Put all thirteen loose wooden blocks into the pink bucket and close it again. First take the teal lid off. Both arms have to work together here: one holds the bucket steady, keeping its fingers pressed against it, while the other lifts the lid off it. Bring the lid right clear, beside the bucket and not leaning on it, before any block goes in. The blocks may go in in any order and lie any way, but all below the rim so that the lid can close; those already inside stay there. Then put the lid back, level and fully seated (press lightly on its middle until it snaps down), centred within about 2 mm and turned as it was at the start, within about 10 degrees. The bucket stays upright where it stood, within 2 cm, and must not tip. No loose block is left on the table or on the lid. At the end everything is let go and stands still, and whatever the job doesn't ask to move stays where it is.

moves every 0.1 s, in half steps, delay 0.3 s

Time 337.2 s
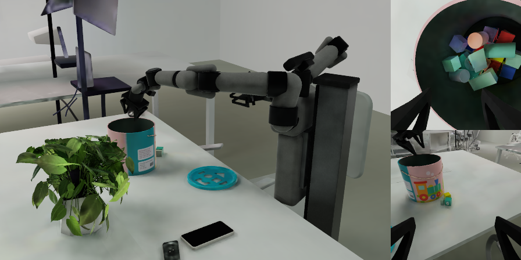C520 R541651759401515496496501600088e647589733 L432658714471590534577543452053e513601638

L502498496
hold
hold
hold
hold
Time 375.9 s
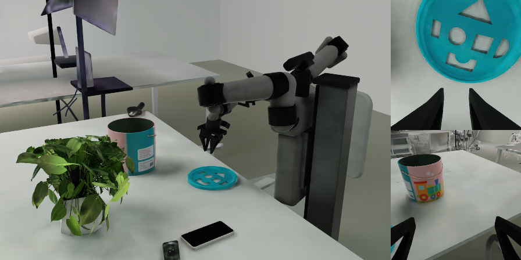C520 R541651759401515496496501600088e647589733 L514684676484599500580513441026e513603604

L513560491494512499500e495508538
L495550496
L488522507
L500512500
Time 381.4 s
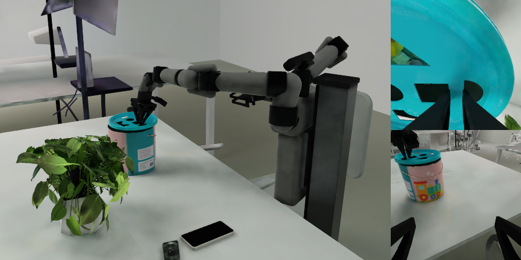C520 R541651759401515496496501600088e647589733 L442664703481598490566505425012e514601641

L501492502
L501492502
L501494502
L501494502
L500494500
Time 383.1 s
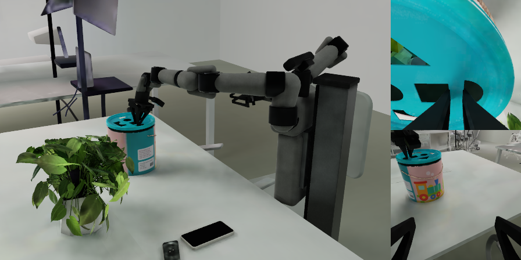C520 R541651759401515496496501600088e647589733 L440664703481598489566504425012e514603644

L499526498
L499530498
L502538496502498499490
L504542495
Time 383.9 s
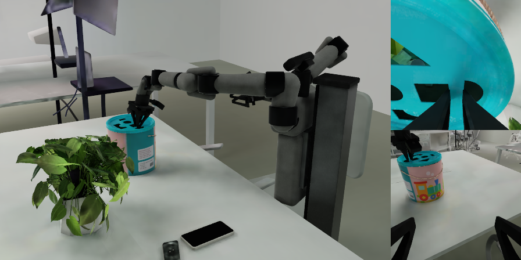C520 R541651759401515496496501600088e647589733 L440667703480597490566506426012e513603643

L520574480491500487490
L522580479488500487490
L522576479487498485490
L520574480487498485490
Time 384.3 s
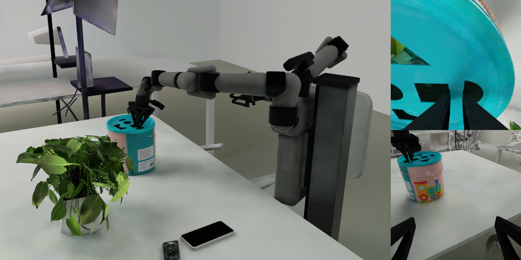C520 R541651759401515496496501600088e647589733 L440667703480598493567508426012e514603642

L523574484488500484490
L521572482489500485490
L521572482491500487490
L500500500500500500490
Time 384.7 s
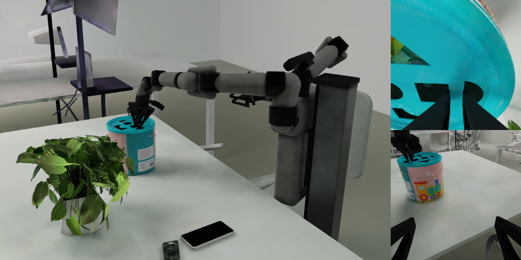C520 R541651759401515496496501600088e647589733 L440668703480598490568506426012e514603644

hold
L502506499
L502508499
L502508499
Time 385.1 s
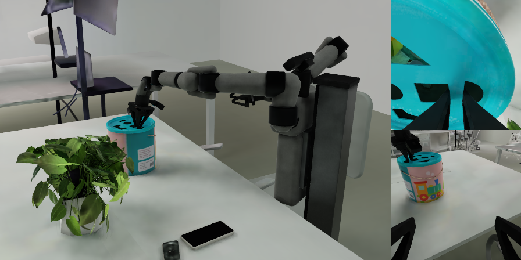C520 R541651759401515496496501600088e647589733 L440667703481598490568506426012e514603644

L503508498
L504508499
L502506499
L500506497
L502506499
L502506499
L502506499
L502504499499500498516
L502504499499500498516
L503504500500500500514
hold
L494474499
L496458498
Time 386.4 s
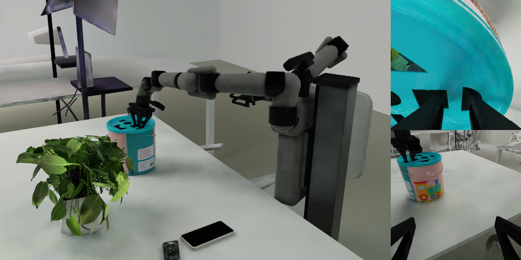C520 R541651759401515496496501600088e647589733 L441669703482598490567504426026e514603644

L498436494502502503540
L500424490504504505540
L500430483504502505529
L504446485502502503509
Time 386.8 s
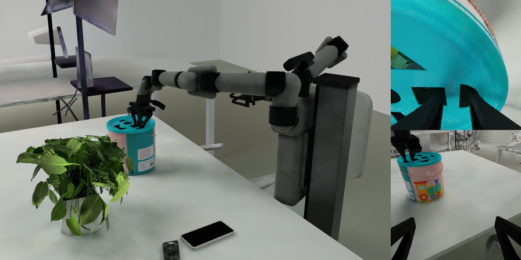C520 R541651759401515496496501600088e647589733 L441666703482598489567504426034e514602644

L503472490
L499486496
L499494498
L500494500
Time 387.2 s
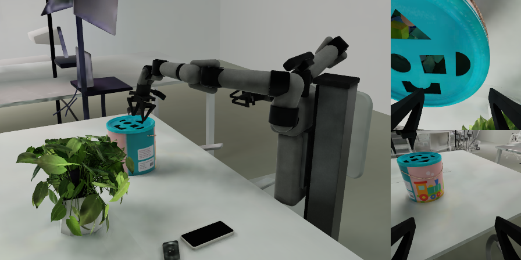C520 R541651759401515496496501600088e647589733 L442655701481598491566506425069e516597640

L500494500
L500494500
L500494500
hold
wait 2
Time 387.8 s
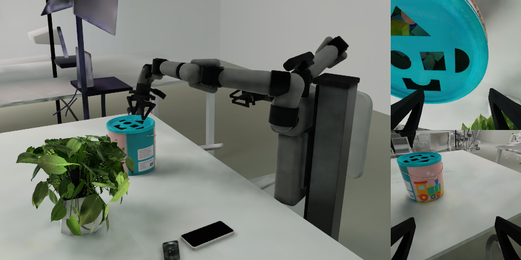C520 R541651759401515496496501600088e647589733 L442654700480598491566507425069e516596639

hold
hold
hold
hold
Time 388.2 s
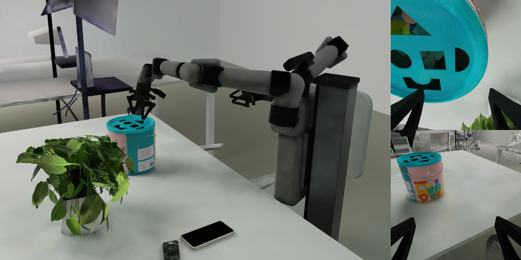C520 R541651759401515496496501600088e647589733 L442654700480598492566507425069e516596639

hold
hold
hold
hold
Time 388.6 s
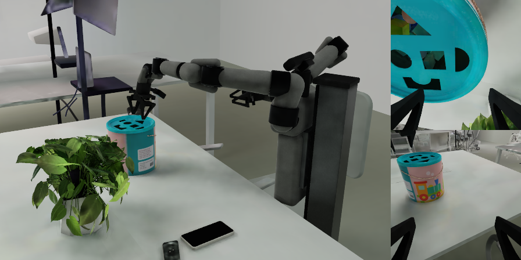C520 R541651759401515496496501600088e647589733 L442654700480598492566507425069e516596639

hold
hold
hold
hold
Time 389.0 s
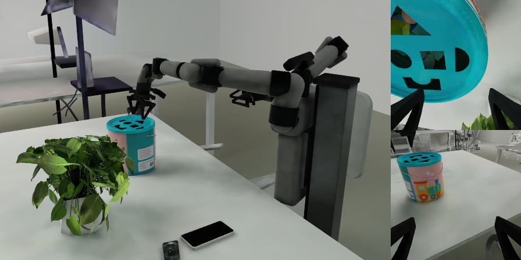C520 R541651759401515496496501600088e647589733 L442654700480598492566507425069e516596639

done
